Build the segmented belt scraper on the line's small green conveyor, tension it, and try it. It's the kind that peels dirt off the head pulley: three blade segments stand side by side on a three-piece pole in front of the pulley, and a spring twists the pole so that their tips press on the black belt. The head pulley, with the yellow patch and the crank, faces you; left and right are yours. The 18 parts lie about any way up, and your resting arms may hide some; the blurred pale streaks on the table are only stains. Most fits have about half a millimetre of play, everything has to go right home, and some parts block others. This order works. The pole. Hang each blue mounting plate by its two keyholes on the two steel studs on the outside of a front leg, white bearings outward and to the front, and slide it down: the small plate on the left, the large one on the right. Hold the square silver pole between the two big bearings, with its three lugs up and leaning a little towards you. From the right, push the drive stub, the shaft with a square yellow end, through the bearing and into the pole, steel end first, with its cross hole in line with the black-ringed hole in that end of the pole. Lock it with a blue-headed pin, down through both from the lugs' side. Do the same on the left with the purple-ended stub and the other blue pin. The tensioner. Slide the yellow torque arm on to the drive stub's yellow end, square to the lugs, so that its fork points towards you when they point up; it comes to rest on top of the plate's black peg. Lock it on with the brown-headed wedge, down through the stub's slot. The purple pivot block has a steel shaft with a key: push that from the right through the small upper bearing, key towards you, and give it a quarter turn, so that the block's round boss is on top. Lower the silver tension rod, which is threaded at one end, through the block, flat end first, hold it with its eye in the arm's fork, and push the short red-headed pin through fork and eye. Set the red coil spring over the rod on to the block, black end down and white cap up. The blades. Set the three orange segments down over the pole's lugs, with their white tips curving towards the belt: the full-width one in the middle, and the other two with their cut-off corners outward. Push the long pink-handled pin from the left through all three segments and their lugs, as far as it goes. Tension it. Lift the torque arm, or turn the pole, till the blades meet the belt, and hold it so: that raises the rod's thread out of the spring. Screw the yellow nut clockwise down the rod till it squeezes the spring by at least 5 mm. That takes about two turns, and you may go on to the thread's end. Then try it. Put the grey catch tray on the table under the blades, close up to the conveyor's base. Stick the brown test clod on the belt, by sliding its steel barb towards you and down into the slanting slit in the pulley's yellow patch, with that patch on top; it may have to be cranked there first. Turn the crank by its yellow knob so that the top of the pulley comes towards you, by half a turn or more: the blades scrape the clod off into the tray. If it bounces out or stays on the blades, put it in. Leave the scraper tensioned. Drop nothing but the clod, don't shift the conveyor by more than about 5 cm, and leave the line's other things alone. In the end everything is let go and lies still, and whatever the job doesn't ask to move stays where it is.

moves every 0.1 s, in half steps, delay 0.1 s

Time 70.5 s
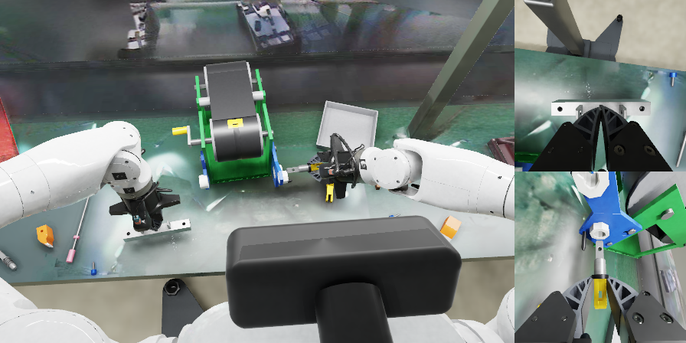C560 R534699368443571541488443581016e616610292 L439704327504599484402500481006e400596282

L500496502
L500496502
L500496502
L500496502
L500496502
L500496502
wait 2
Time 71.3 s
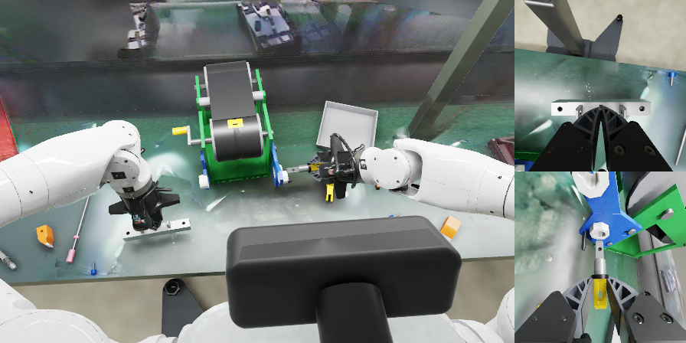C560 R534699368443571541488443581016e616610292 L439703327504599484402500481006e400596282

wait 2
L506502504502500502494e504500504
L517504513506502504495e509502513
L534506525512504507494e516504523
L552506534517506511495e525506534
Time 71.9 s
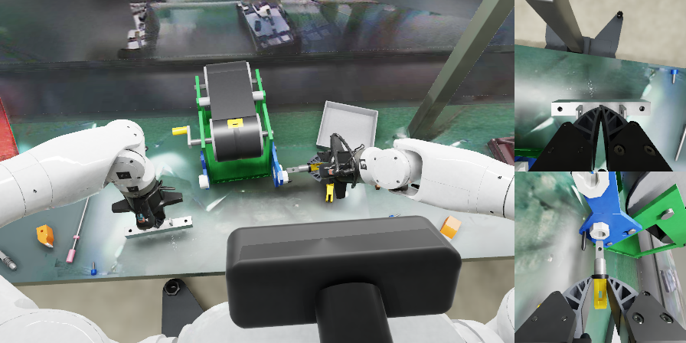C560 R534699368443571541488443581016e616610292 L441704329501599487402499481006e401596284

L569504541523506514495e535506543
L587500545527508512495e542508549
L597496542529508510495e548506552
L607490538532508506494e552506552
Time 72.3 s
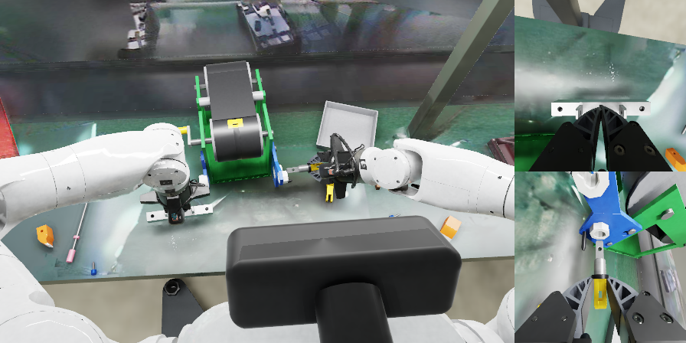C560 R534699368443571541488443581016e616610292 L455704339492600505402493482006e408597292

L612484533532508504495e554506548
L610478524530506500495e557504544
L607476514528506498494e555502540
L596474507526506496495e550500534
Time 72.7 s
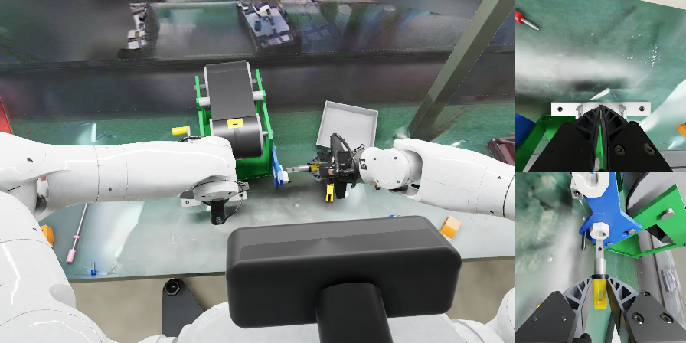C560 R534699368443571541488443581016e616610292 L476700345490595528402495483006e418598301

L582478500522506496494e542500527
L560484497516504495495e533500519
L538490497508502497494e521500512
L514496499e510500505
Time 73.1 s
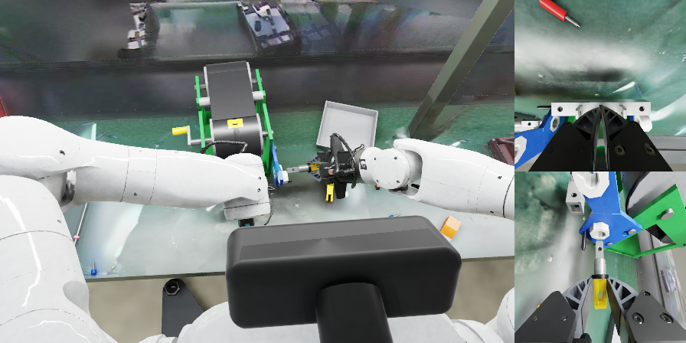C560 R534699368443571541488443581016e616610292 L490696346494591541401500485006e426598306

L504498502
hold
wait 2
L501500510
L499500518
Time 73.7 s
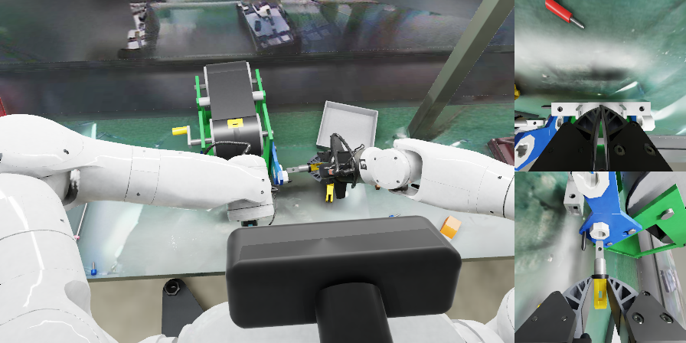C560 R534699368443571541488443581016e616610292 L491696346494591542401500485006e427598306

L498498520
L499498518
L501500518
L501500518
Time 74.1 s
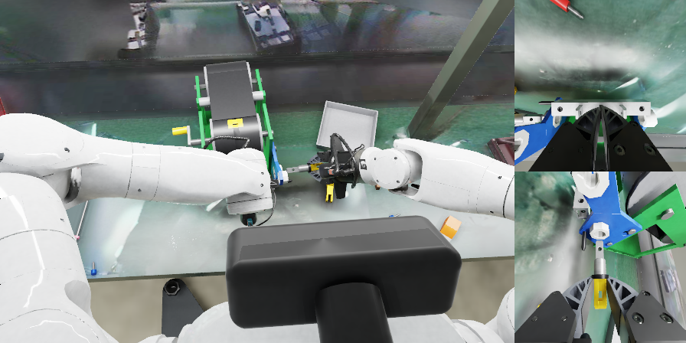C560 R534699368443571541488443581016e616610292 L491696349494591542401500485006e427598307

L501500514
L499500512
L499500512
L499498512
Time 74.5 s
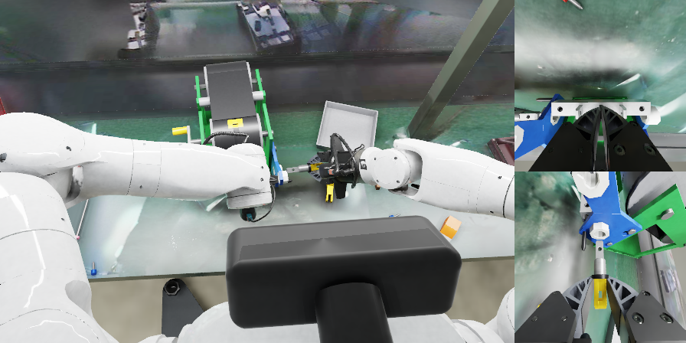C560 R534699368443571541488443581016e616610292 L490696352494591542401500485006e427598307

L501498512502500500494
L501500512
L501500510
L499500510
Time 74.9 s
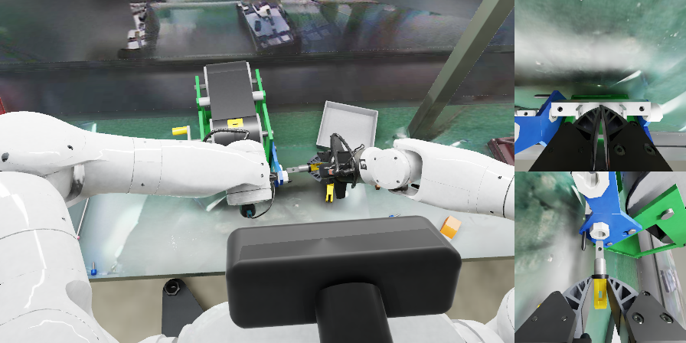C560 R534699368443571541488443581016e616610292 L490696354493590542401500485006e428598307

L501500512
L501500512
L501498512
L501498510
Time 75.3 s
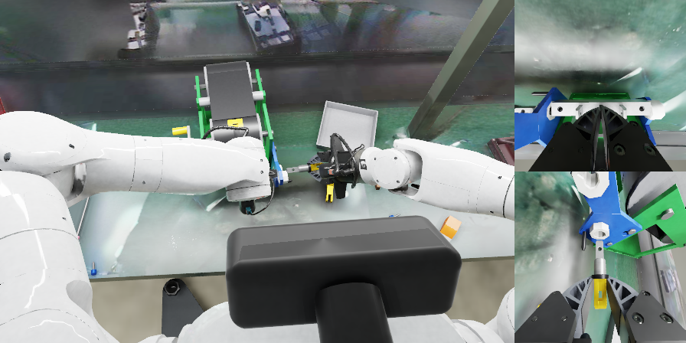C560 R534699368443571541488443581016e616610292 L490696356493590542401500485006e428598307

L499498512
L502500506
hold
hold
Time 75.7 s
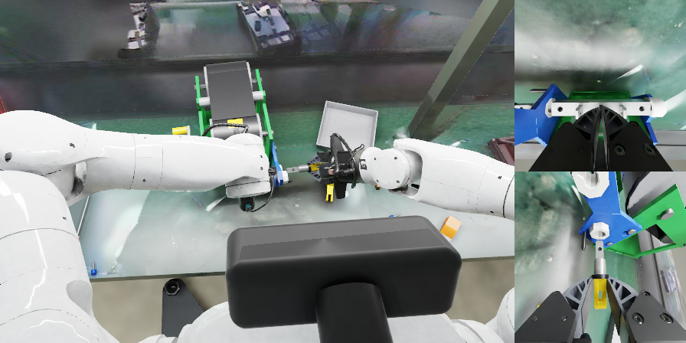C560 R534699368443571541488443581016e616610292 L490696357493590542401500485006e428597307

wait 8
R492500499500500502490
R484500499500498504490
R482500499
R484500501
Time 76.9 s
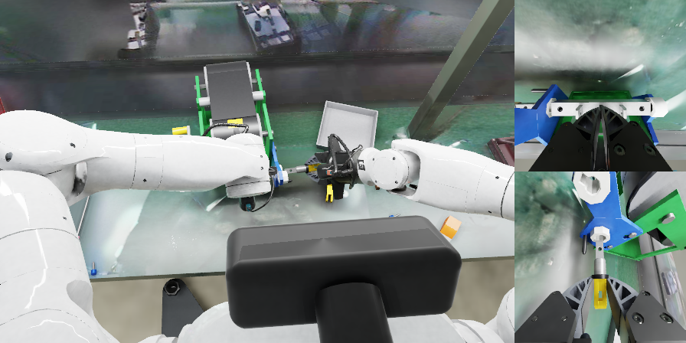C560 R532699367442570540487443581016e615610292 L490696357494590543401500485006e428597307

R484500499
R482498499
R482498499
R484498499
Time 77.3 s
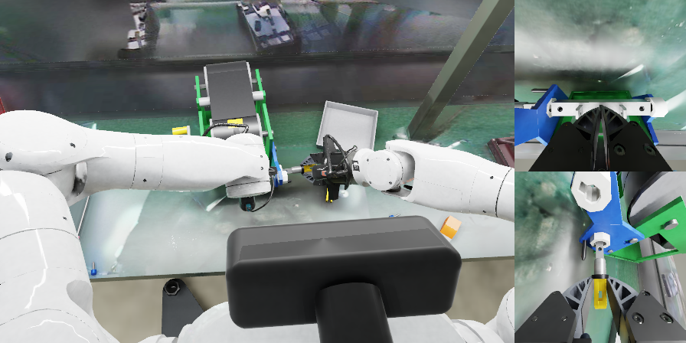C560 R529700367442570540488443581016e614611293 L490696357494590543401500485006e428597307

R486498499
R488498499
R486498499
R488498499
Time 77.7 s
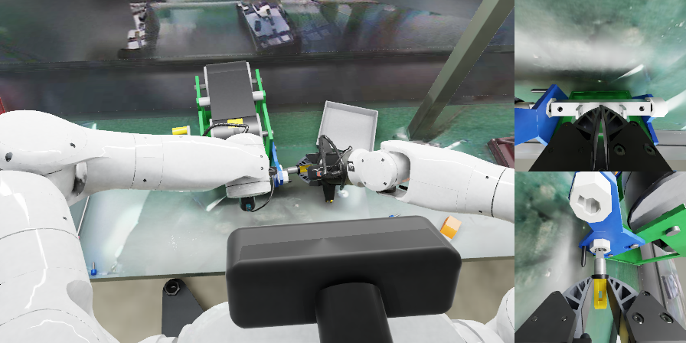C560 R527699366442570540488443581016e613611294 L490696357494590543401500485006e428597307

R492498501
hold
hold
hold
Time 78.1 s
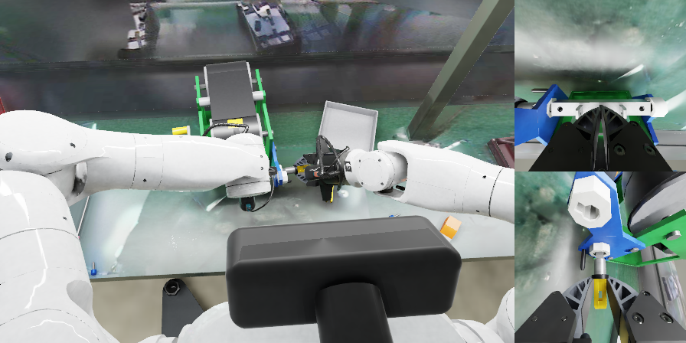C560 R526699366441570540488443581016e612612294 L490696357494590543401500485006e428597307

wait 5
R498502500496502498490
R496502500494504496490
R494500500
R494500500
R494498498
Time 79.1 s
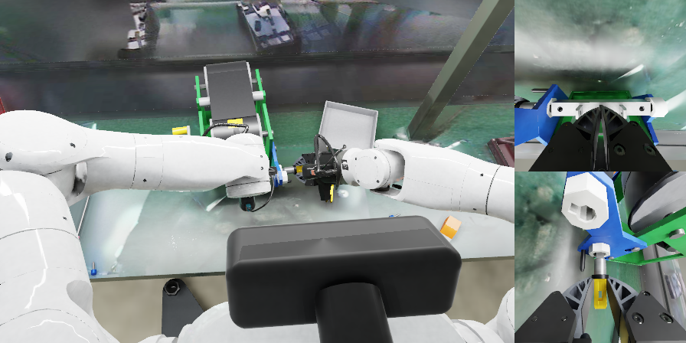C560 R525700366443572540488445583016e612612295 L490696357494590543401500485006e428597307

R494498498502500500490
R494498498506500500490
R494498498506498500490
R494498500506498500490
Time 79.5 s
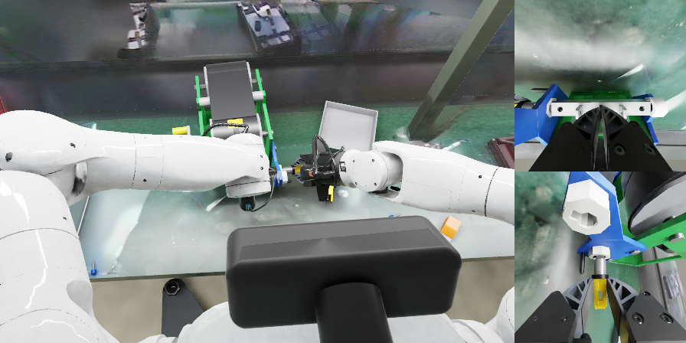C560 R524699366443571542489443582016e612612295 L490696357494590543401500485006e428597307

R496498500
R494500500
R494500500
R494502500
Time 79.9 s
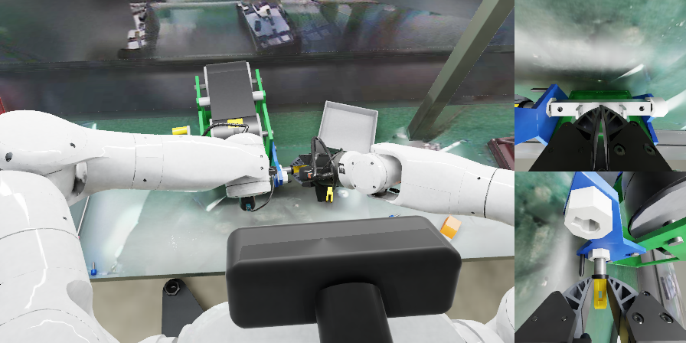C560 R523699366443570543488442581016e611612295 L490695357494590543401500485006e428597307

R494502498496500500490
R494500498
R492500497494500498490
R492498497
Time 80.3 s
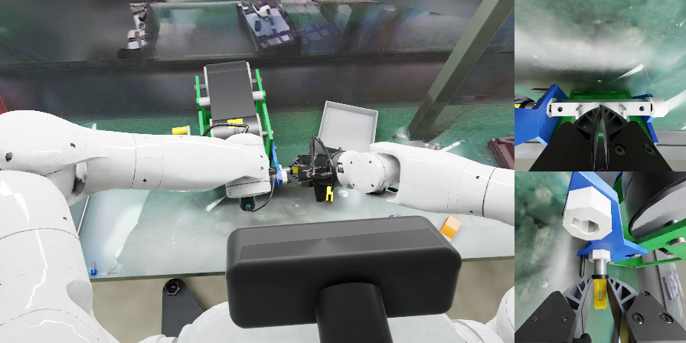C560 R523700366444571541489444582016e611613295 L490696357494590543401500485006e428597307

R492496497496498500490
R494498498502498502490
R494498500506498502490
R494498500
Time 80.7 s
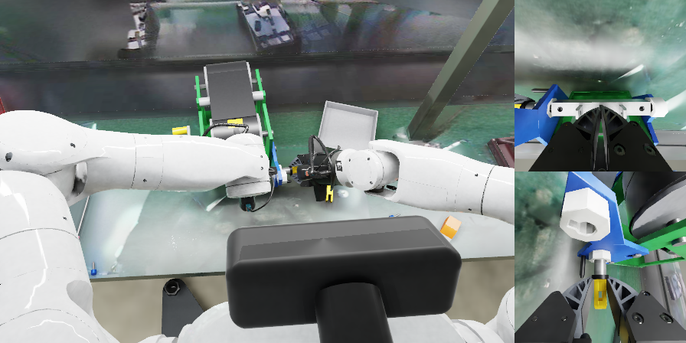C560 R523700366444572541489445582016e611612296 L490696357494590543401500485006e428597307

R494498500
R494498500
R494498500
R494498500
R494496500
R494496500
R494498500
R494498500
R494498500
R494498500
R494496500
R494496500
R492498499
R490498499
R488498499
R486498499
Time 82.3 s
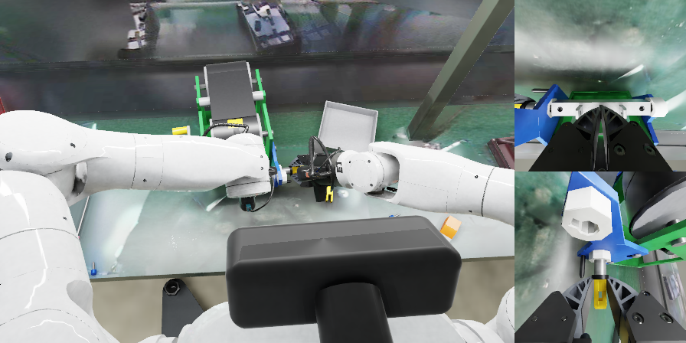C560 R522700366444572541489444582016e611613295 L490696357494590543401500485006e428597307

R484498497
R482496497
R480496494
R478494494
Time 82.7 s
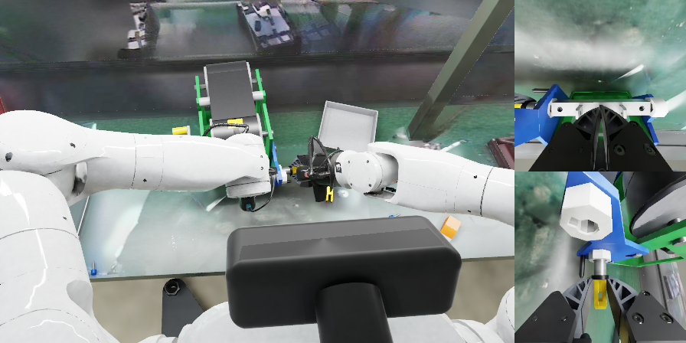C560 R522700366445572542489444582016e611613296 L490695357494590543401500485006e428597307

R476494494
R474492496
R472494496
R470494494500496504490
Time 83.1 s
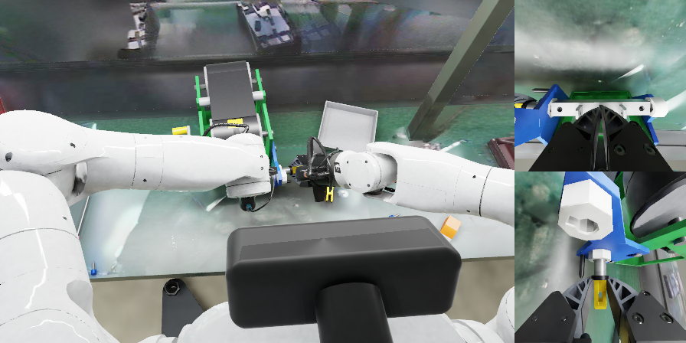C560 R522700366446572542489444582016e610613296 L490695357494590543401500485006e428597307

R468494494500494504490
R467492491502494504490
R465492491502494504490
R465492489502494504490
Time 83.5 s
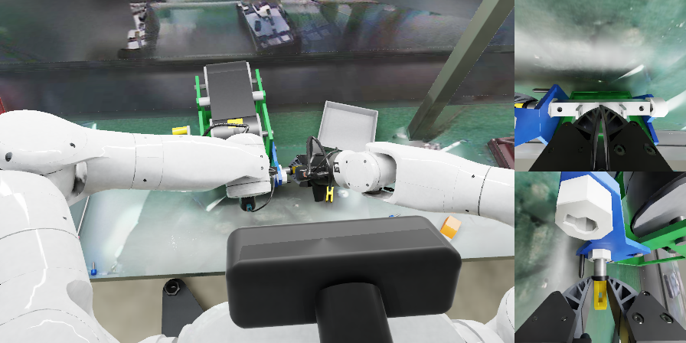C560 R522701367446573542489444582016e610613296 L490695357494590542401500485006e428597308

R465490489502494506490
R465490489500494506490
R500500500500500500490
hold
R500498498
R500508496
R500506498e498502500
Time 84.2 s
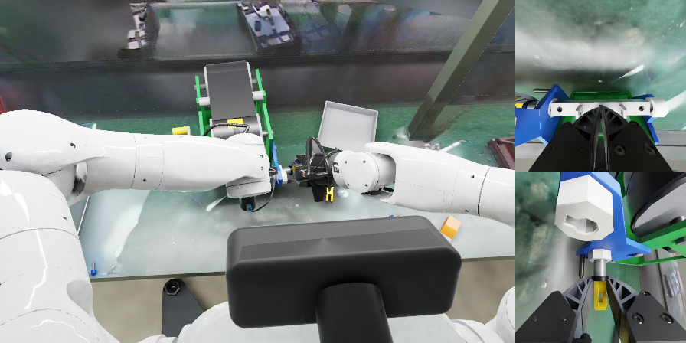C560 R522701367446573543489444582016e610613296 L490695357494590543401500485006e428597308

R500502498e500500500
R500498500e500498502
Re500498502
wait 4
R502500500
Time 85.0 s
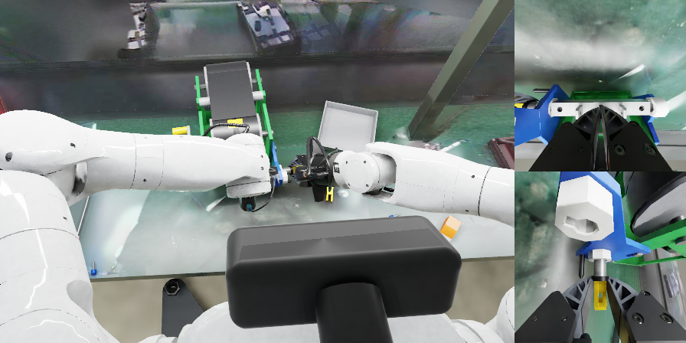C560 R522701367446573543489444582016e610613296 L491695357494590543401501485006e429597308

R504500500
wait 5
L498500500502500502494
hold
hold
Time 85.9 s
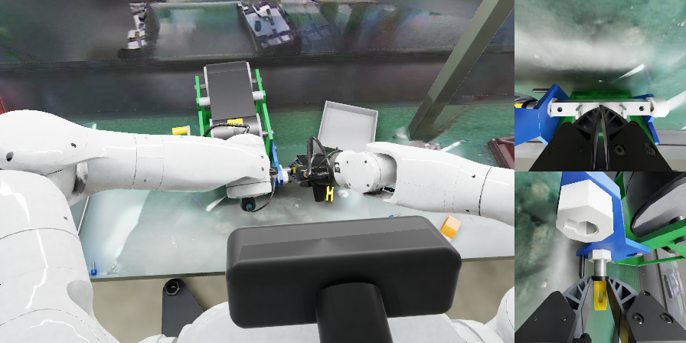C560 R523701367446573542489444582016e610613296 L491695357494590543401500485006e429598308

hold
hold
R502498500503506490490
R502494498505512482490
R496494498505506490490
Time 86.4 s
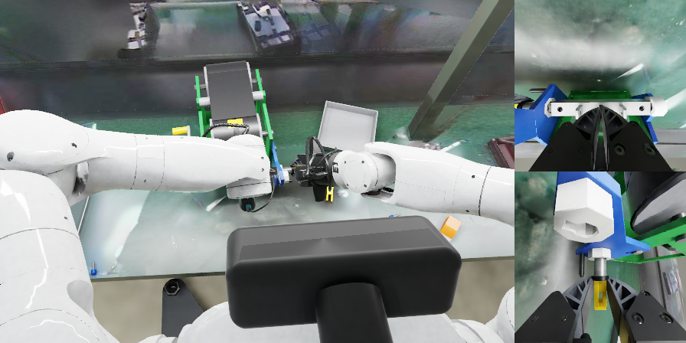C560 R524700367451575545489444582016e610613296 L490696357493590543401499485006e429598308

R494498500 L506498498
R496500500 L506498498
R496498500 L506498498
R496498500 L506498498
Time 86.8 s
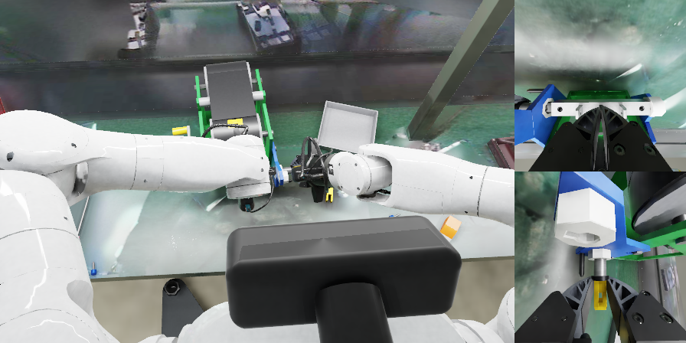C560 R524700366454575547489443581016e610613297 L489696357492590543401499484006e429598308

R496500500 L506498498
R496500500 L504498500
R496500500
R496500500
R496500500
R496500500
R496500500
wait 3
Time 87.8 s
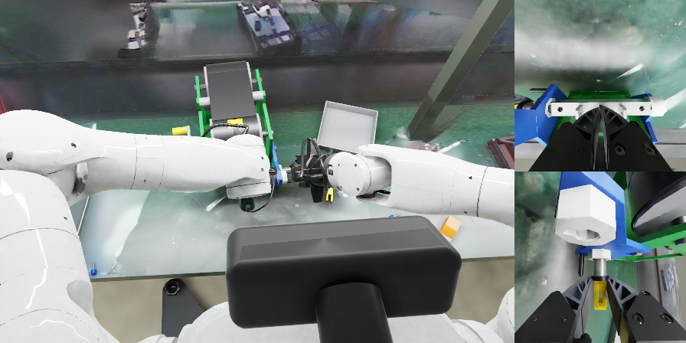C560 R523700366453575547489442581016e610613297 L490695357493590543401499485006e429597308

R498500500
R498500500496500500490
R498500500
R496500500
R496500498
R494498498
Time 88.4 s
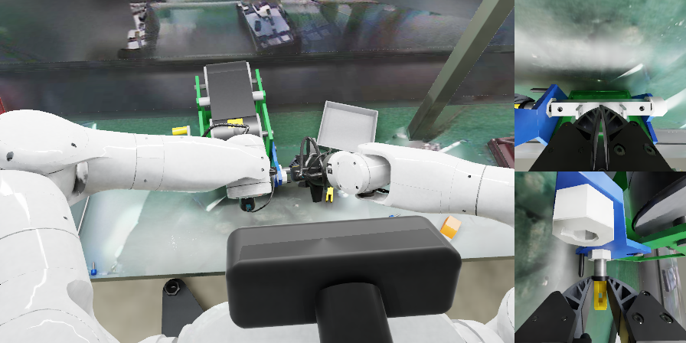C560 R523700366454576546489444582016e609613297 L490695357493590543401500485006e429597308

R494498498502500500490
R492496497504500500490
R492496497
R490496499504498502490
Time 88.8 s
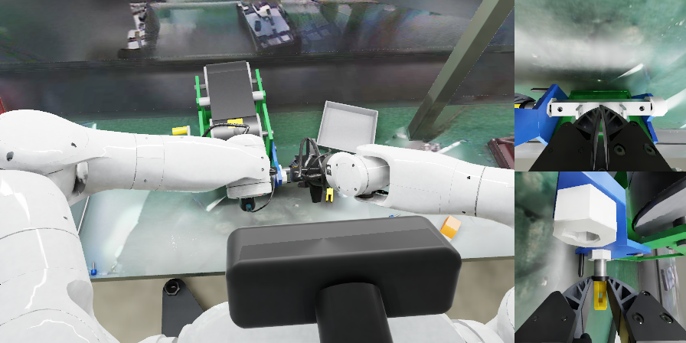C560 R523700366454575547489443581016e609613297 L490695357493590543401500485006e429597308

R490498499
R488498499
R488498497
R486498495498498502490
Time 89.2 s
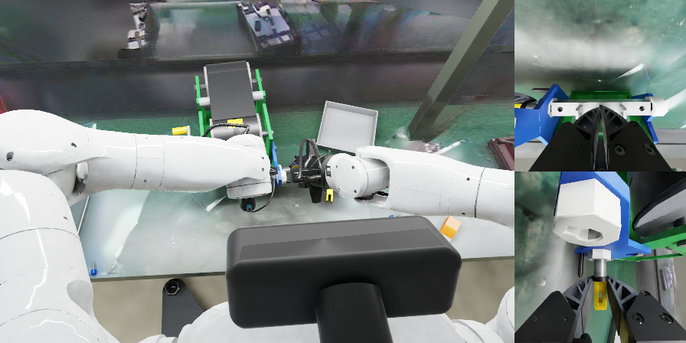C560 R523700367454575548489441580016e609613297 L490695357493590543401500485006e429597308

R486498495496498502490
R485496493494498502490
R485494493
R484494495
R484494495
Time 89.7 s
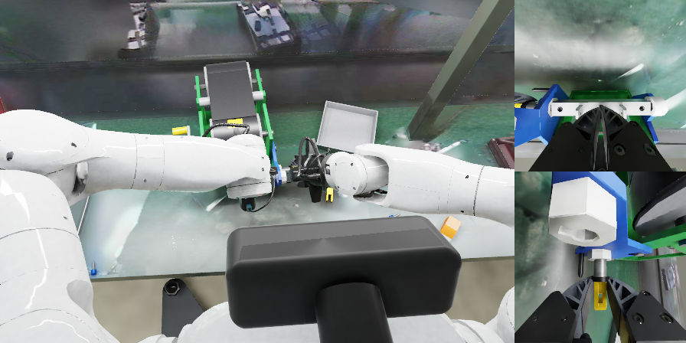C560 R523700367455576547489443582016e609613297 L490695357493590543401500485006e429597308

R484496495502498502490
R484496495
R484496495
R484494495
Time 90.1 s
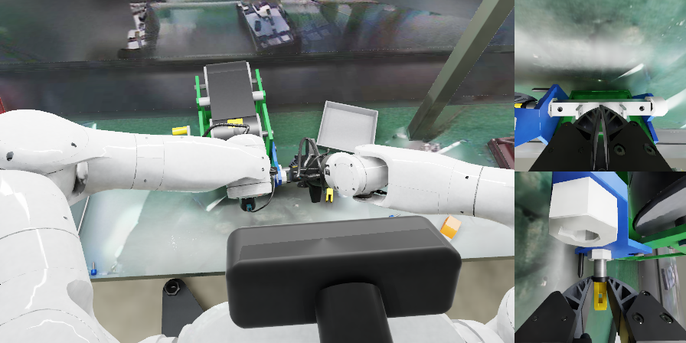C560 R523700367455576547489443581016e609613297 L490695357493590543401500485006e429597308

R484494495
R484494495
R484496495
R484496495
R484494495
R484494495
R484496495
R484496495
R484494495
R484494495
R490494495
R494496496
R498496498
R502496498
R502496498
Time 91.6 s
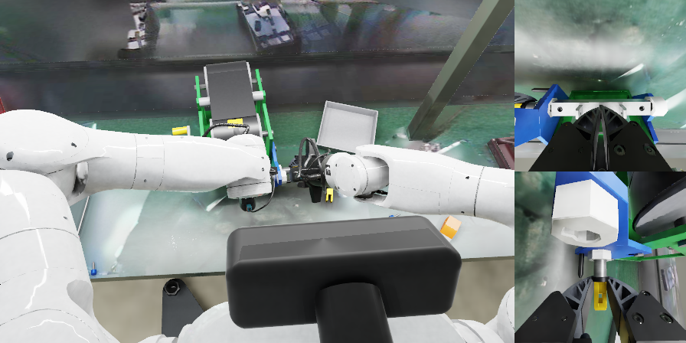C560 R523700367454575547489443581016e609613297 L490695357493590543401500485006e429597308

R502496498
R498496498
R498496498
R498496498
R498496498
R498496498
R498496498
